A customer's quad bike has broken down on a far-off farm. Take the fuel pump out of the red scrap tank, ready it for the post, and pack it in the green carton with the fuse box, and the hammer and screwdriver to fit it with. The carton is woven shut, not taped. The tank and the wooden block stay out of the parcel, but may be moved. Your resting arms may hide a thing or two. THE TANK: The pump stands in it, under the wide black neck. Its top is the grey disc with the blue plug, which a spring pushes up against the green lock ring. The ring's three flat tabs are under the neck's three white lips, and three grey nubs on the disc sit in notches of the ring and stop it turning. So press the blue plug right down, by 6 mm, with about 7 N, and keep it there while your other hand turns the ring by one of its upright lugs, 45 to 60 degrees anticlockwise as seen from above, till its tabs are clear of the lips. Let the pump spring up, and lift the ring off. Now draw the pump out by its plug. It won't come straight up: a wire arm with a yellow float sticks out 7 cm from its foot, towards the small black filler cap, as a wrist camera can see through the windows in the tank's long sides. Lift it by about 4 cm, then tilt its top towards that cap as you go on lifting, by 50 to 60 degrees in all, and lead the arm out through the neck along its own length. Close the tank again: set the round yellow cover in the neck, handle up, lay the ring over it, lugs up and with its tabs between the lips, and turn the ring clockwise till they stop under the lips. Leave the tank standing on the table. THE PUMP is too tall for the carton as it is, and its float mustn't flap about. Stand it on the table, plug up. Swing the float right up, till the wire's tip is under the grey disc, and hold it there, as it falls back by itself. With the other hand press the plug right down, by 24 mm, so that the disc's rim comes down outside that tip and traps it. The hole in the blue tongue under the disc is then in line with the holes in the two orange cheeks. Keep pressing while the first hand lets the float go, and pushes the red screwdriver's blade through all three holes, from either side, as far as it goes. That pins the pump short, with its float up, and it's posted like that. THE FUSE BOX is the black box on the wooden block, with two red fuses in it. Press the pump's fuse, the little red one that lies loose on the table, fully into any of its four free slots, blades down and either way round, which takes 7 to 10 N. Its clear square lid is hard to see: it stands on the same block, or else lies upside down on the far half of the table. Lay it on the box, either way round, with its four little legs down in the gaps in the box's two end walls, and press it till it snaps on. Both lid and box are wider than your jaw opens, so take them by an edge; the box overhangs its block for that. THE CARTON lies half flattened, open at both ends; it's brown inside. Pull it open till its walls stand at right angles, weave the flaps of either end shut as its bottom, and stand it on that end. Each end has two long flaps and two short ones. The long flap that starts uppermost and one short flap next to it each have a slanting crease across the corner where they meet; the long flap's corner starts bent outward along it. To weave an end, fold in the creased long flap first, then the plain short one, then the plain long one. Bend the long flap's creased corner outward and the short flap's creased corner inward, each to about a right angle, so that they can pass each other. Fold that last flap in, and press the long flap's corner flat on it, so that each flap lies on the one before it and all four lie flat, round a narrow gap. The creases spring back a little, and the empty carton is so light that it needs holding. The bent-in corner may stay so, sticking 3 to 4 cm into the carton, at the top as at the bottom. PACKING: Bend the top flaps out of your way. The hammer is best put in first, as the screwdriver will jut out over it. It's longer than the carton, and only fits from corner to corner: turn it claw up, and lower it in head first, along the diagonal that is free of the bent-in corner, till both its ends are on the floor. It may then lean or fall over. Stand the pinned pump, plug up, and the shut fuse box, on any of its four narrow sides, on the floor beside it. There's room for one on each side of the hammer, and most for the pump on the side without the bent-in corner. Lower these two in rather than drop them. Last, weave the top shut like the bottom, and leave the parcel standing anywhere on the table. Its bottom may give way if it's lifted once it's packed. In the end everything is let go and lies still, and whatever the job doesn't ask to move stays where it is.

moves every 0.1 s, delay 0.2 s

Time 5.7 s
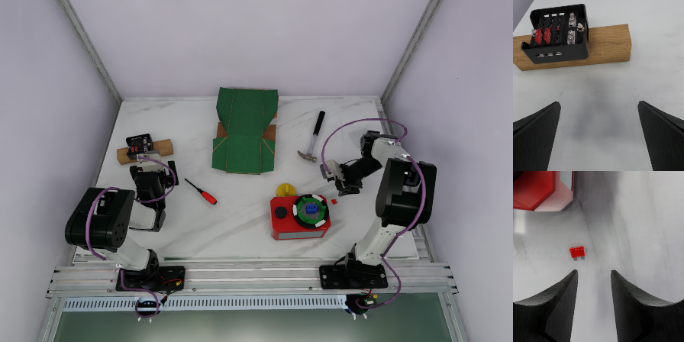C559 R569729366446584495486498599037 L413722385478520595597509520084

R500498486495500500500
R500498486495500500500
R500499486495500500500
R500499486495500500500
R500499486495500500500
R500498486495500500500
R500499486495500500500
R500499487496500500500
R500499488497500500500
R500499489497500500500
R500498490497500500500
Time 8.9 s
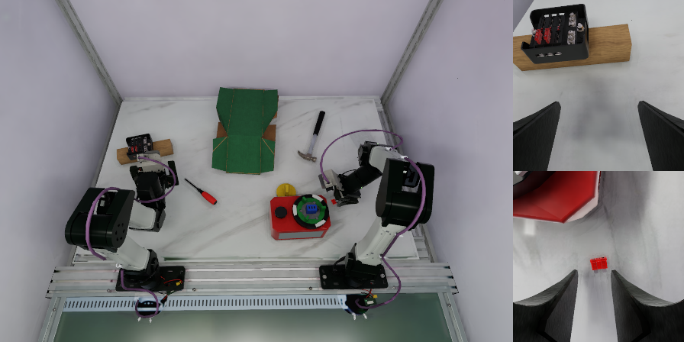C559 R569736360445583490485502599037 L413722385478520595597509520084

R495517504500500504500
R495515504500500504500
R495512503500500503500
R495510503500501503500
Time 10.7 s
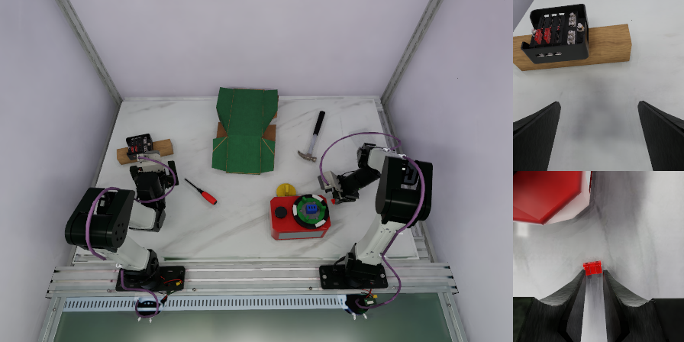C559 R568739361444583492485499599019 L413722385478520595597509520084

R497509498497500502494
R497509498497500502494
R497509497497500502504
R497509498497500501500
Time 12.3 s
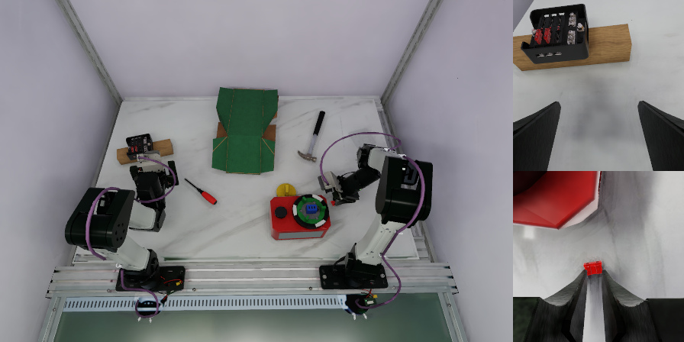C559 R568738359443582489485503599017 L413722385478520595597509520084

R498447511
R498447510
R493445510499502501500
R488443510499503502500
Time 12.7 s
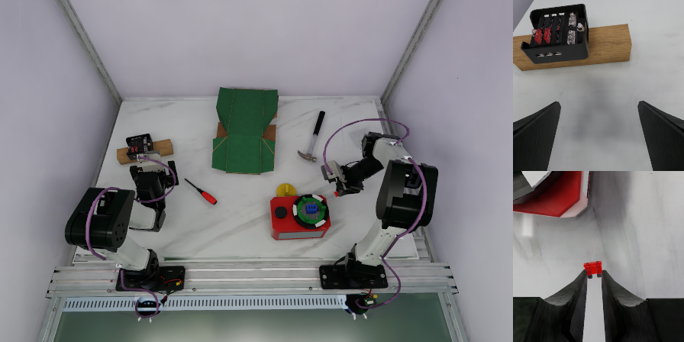C559 R569726363444582491485501599017 L413722385478520595597509520084

R467451509499507504500 L523482498490510488478
R449459509500512506500 L546463495480519476478
R427466510499516510500 L567443494471525464463
R416467516501520513500 L579443490461528456478
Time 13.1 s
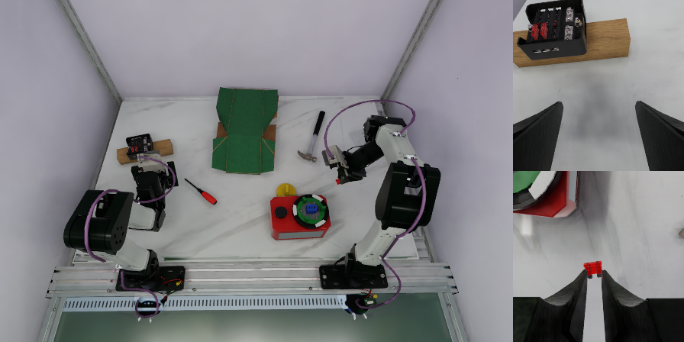C559 R566713367444583492487500599017 L415721385482524595598507517071

R410470522500522518500 L587467477443529452467
R408472524498523521500 L594476465431529447481
R407472525494521524500 L597465460428524444482
R406471526493518526500 L598454457426520443494
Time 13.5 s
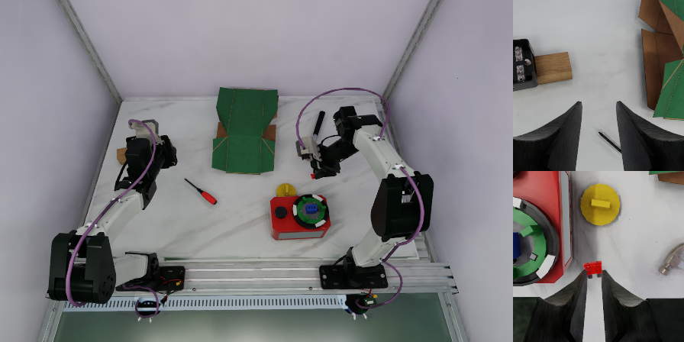C559 R542706369439579499498500600017 L430699391511538592598480497031

R404469527490514528500 L591456454428514447500
R401469529488511530500 L579462451432510453500
R400466531485506530500 L558484455446505467500
R399461531485503531500 L542497464462502479500
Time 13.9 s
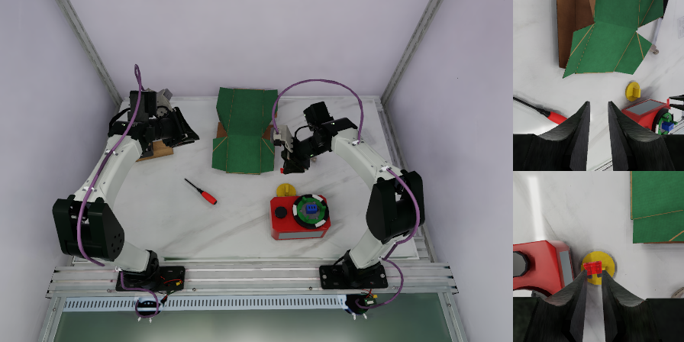C559 R518702372426567503512510599017 L454685391551564558578437501020

R403456528485499530500 L531504476477501488500
R407456523484496528500 L527506489488500493500
R434462515489495522500 L518504496493500495500
R458468509494496516500 L511503498495500496500
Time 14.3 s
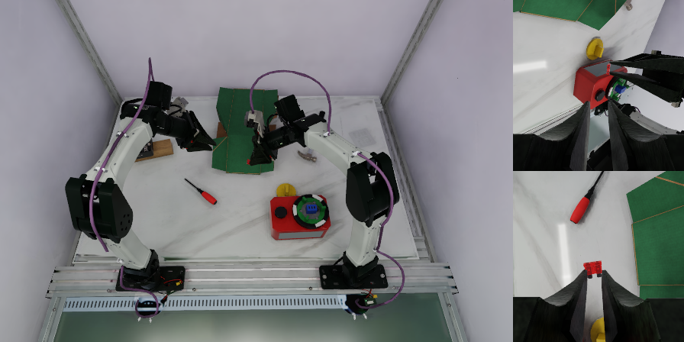C559 R491699379414551496513530595017 L467685383565569532564427524020

R480474504499497511500 L505503499496500497500
R486475504502497509500 L504502499497501497500
R488477506504498509500 L503501498498501497500
R488478506505498508500 L504501498498501497500
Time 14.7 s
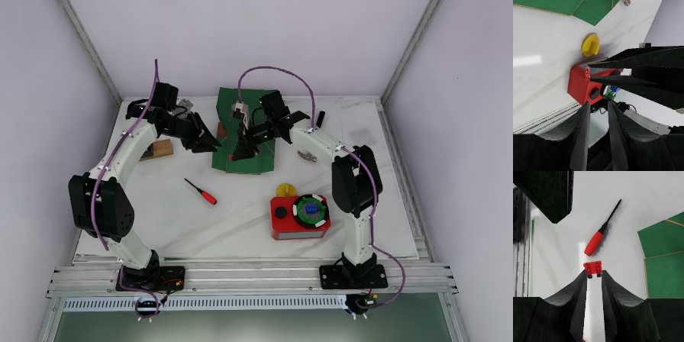C559 R480696380410541490509541591017 L470685382566568531563427526020

R488479506505498508500 L504501498498501498500
R489480505505497507500 L503501497498501498500
R490481505505497507500 L503501498498501498500
R490481505505497507500 L503501498498501498500
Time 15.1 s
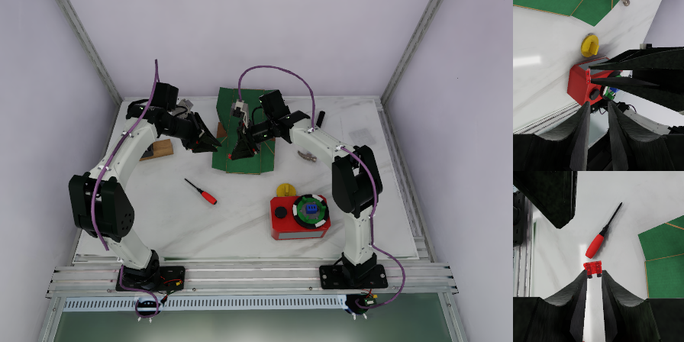C559 R480695380409540490509541591017 L470685382566568531563427526020

R490481505505497507500 L503501498498501498500
R490481505505497507500 L503501498498501498500
R490481505505497507500 L503501498498501498500
R489481505505498507500 L502501498498501498500
R489482505505498506500 L502501498
R490483505504498506500 L501501498
R492485505504498505500 L501500499
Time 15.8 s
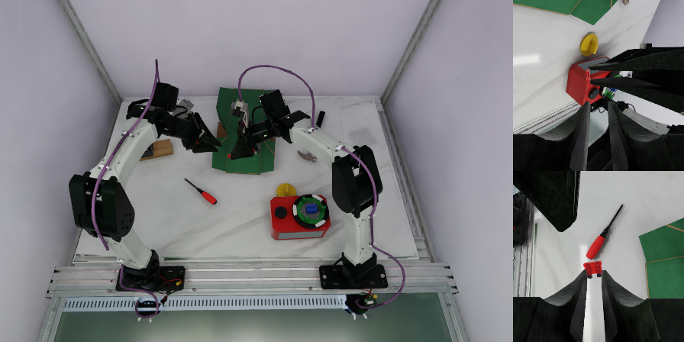C559 R479695380409539490507541591017 L470685382567568530562426526020

R493486505504498505500
R493487505503499504500
R493488505503499504500
R493488505503499504500
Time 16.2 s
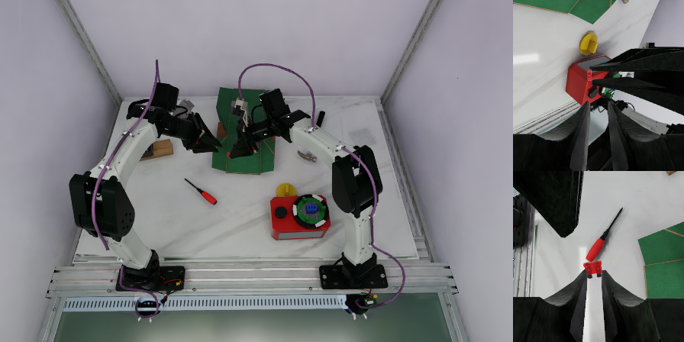C559 R479694381408538490507540591017 L470686382568567529562426527020

R493489504503499504500
R493489504503499504500
R493489504503499504500
R494489505503499504500
R494489505503499504500
R494490505503499504500
R495491504503499503500
R495492503502499503500
R495493503502499503500
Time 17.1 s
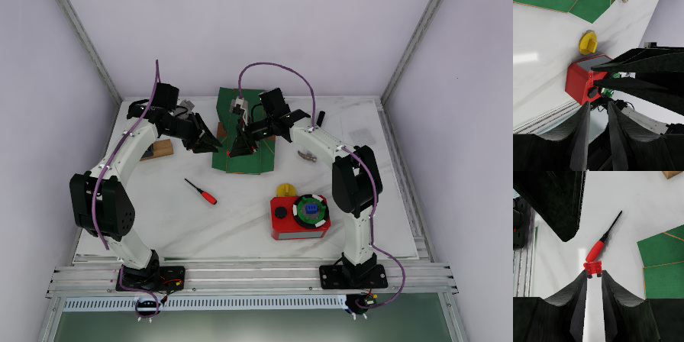C559 R479693381408537490506540592017 L470686382568567529562426527020

R495493503502499503500
R495493503502499503500
R496493503502499503500
R496493503502499503500
R496494503
R496495503
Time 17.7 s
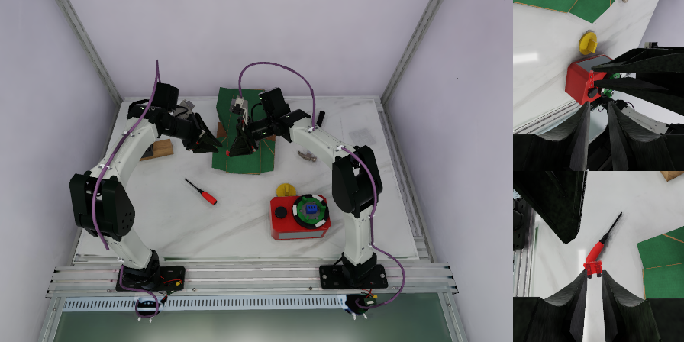C559 R478692381407537490506539592017 L470686382568567529562426527020

R497495502
R497495502
R497496502
R497496502
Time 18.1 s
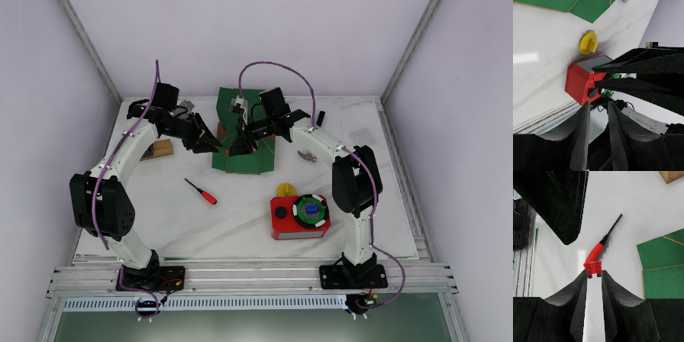C559 R478692381407536490505539592017 L470686382568567529562426527020

R497496503
R497496502
R497496502
R497496502
R497496502
R497496503
R498496502
R498497502
R498498502
R498499501
R498499501 L502504501499500500500
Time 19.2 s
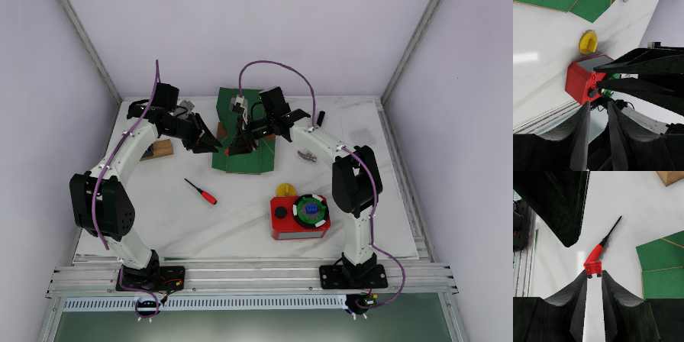C559 R478691382407535490505538592017 L470686382568567529562426527020

R498499501 L504508502499501501500
R498499501 L506512503498502501500
R499499501 L507513504498502501500
R499499501 L505509504
R498499501 L505505504
R498499501 L506503504503501500500
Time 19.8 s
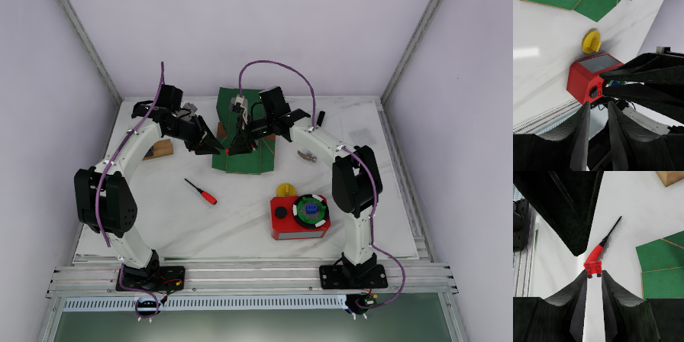C559 R478691382407535490505538592017 L472689382568569525563428529020

R498499501 L505502504503501500500
R498499501 L506504505503501500500
R498499501 L505506505
R499499502 L506507505
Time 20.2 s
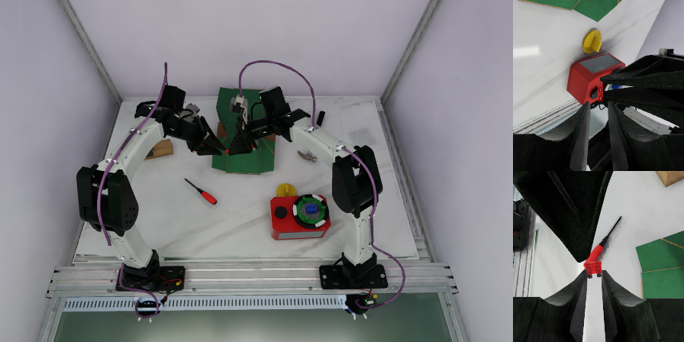C559 R478691382407535490505538592017 L473690382568569525563428529020

R499499501 L507508505
L505507504
L503507503
L501507502
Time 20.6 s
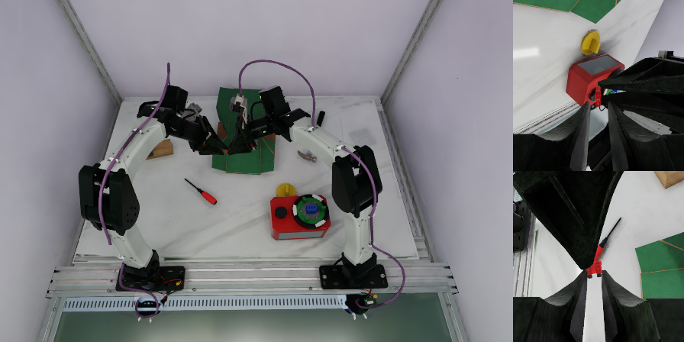C559 R478691382407535490504538592017 L474691383569569525563427528020

L501507502
L501507501
L501507501
L501507501
L501507501
L501507501
L501507501
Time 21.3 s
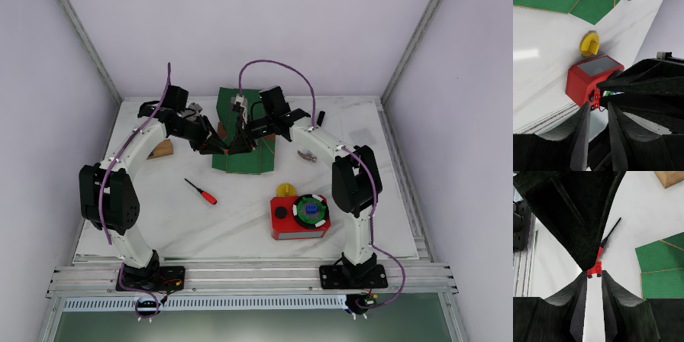C559 R478691382407535490505538592017 L475691384569568525563427527020

L501505501
L501504500
R499498500 L501503499
R499498500 L501503499
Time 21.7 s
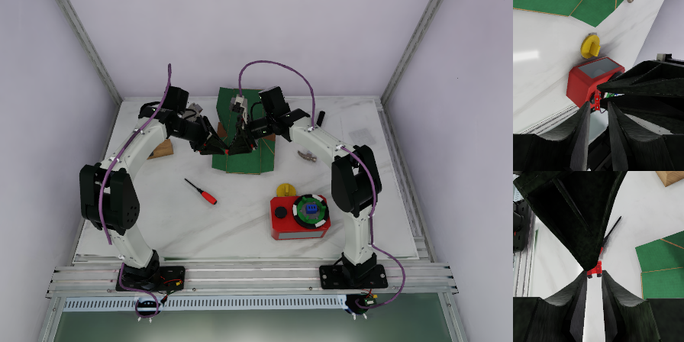C559 R478691382407535490505539592017 L475692384568568526563427527020

L501503499
R499498500 L501503499
R499498500 L501503499
L500503499
L500503499
L500503499
L500503499
L500503499
L500502499
L500502499499500501492
R500498500 L500502499499500501492
R500498500 L500502499499500501488
L499500499499500500490
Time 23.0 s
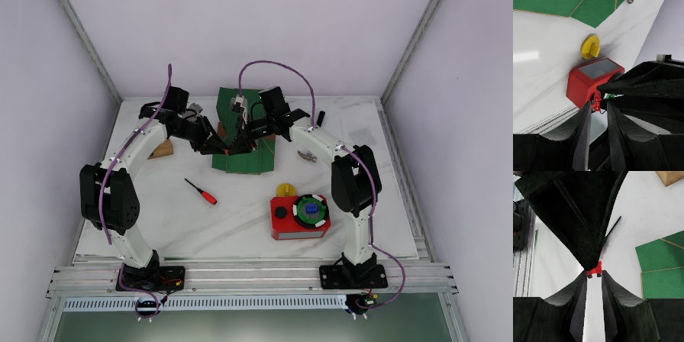C559 R478691382407535490504539592017 L475692384568568526563427527015

R502500502 L498497499500500500492
R503500501 L498497499
R503500501 L498497499
R503500501 L498497499
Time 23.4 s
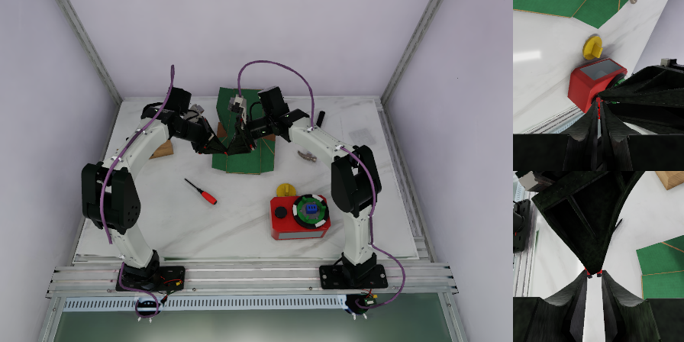C559 R477691382407534489503538592017 L475693384567569525564428527003

R503500501 L498497499
R503500501 L498497499
R503500501 L498497499
R502500501 L498497499
R502500501 L498497499
L498497499
L498497499
L498497499
L498497499
L499497499
L499497498
L500497498
L499497498
L500497498
L499497499
L500497499
L500497499
L500497499
L500497499
L499497500
L500497500
L500497500
L500497500
L500497500
L500496500
L500496500
L499497500
R500500500500500500514 L499497500
R500500500500500500506 L500496500
R500500500500500500515 L500496500
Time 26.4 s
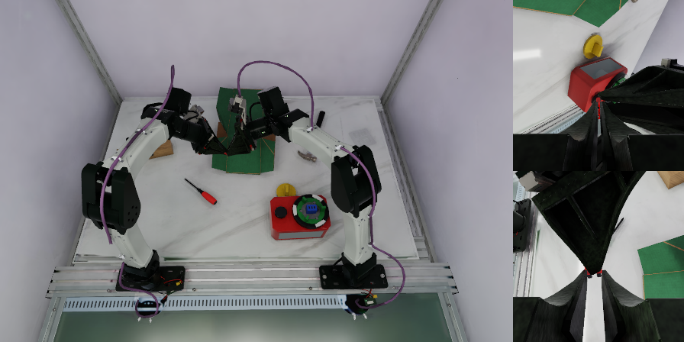C559 R477691381407534489503539592018 L475693384567569525564428528003

R500500500500500500507 L501496502
R512500500500500500508 L501495503
R523500501 L501495504503500499496
R535500501 L501495504503500499496
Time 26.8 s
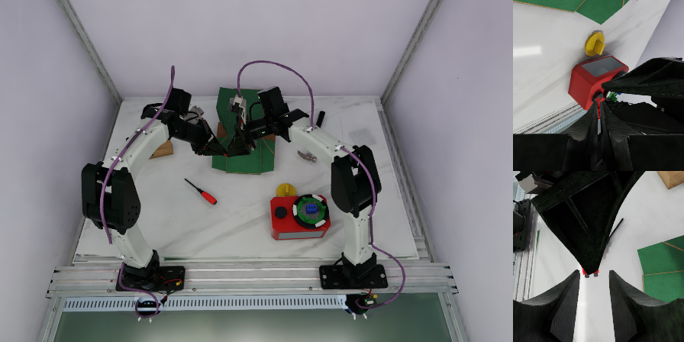C559 R477691381407534489503538592033 L475694383567570523564429529003

R543501498 L500495504503500499497
R554509500500503499500 L474500515508498506497
R561519502499506498500 L446506527512496513497
R572528510499512496500 L422511537515495520497
